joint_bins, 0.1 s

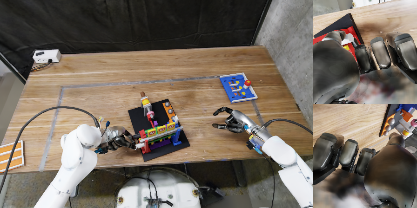R joints -93 -33 20 -116 -3 4 19, 430 -263 111, 24 83 -51, -92 36 16, 48, tips -22 -137 241, -21 -196 242, 3 -143 142, 23 -147 143, 40 -148 124. L joints 66 37 17 -137 34 54 -64, 356 92 75, -42 -60 -68, 70 25 -67, 16, tips -40 154 229, -41 178 229, -19 151 138, 1 153 133, 18 163 120. Camera 34 36 875, 55 -5 -83, -10 -100 0

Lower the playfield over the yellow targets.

131 128 128 131 128 126 127 137 128 128 128 128 128 128 128 128 128 128 128 128 128 128 128 128 129 128 128 127 128 129 38 128 128 128 128 128 128 128 128 128 128 128 128 128 128 128
